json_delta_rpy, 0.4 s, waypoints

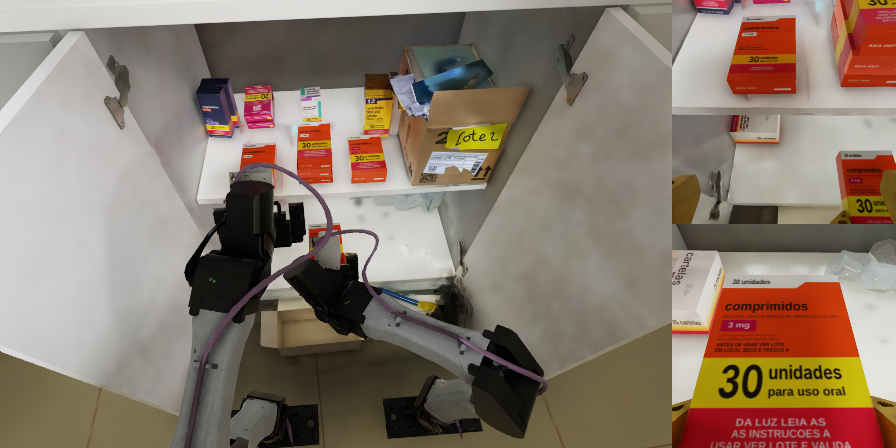R 303 34 219, 85 1 -53, 2 -100 2, 77. L 307 144 405, 84 3 -53, 3 -100 -2, 94. Camera -97 34 938, 57 -3 -82, -7 -100 -1

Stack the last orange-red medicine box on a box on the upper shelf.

{"right": {"position": {"x": -15.6, "y": -34.1, "z": 61.8}, "rotation": {"roll": -0.2, "pitch": -0.8, "yaw": -1.0}, "grip": 0.78}, "left": {"position": {"x": -6.3, "y": 30.6, "z": -1.0}, "rotation": {"roll": -0.6, "pitch": -1.1, "yaw": -2.6}, "grip": 1.00}}
